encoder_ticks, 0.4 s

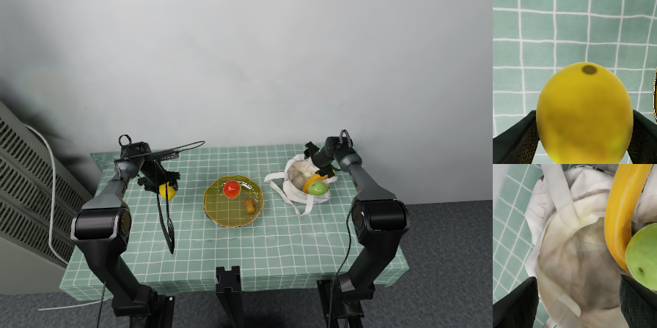R joints -2 100 -80 4 49 58, 428 -283 166, 42 6 -91, -78 -49 -39, 60. L joints 2 103 -82 -9 68 2, 369 269 143, 7 -13 -99, 4 -99 13, 61. Camera -127 5 889, 62 -3 -78, -6 -100 0
2026,3188,1140,2093,2604,2708,60,2067,3225,1113,1944,2826,2067,61

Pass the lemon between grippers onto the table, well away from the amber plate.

1950,3357,925,1995,2790,2902,54,2136,3301,1128,2106,2799,2270,49
